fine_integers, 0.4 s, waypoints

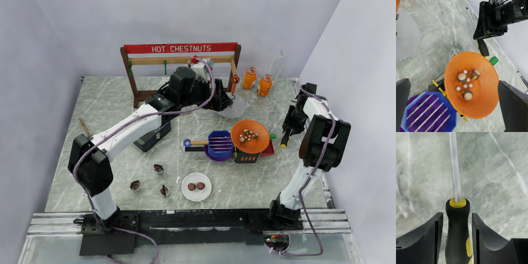R 372 -425 59, 24 -12 -96, -44 -90 0, 26. L 357 -92 301, 52 -79 -31, -62 -61 50, 88. Camera -175 17 953, 52 -4 -85, -2 -100 3
37157,-42504,5870,29686,-6953,4114,2570,35736,-9188,30108,19920,-4355,10611,8813

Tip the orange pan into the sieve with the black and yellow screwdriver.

36672,-42508,6162,30012,-5379,3884,0,35735,-9187,30109,19919,-4353,10610,8842
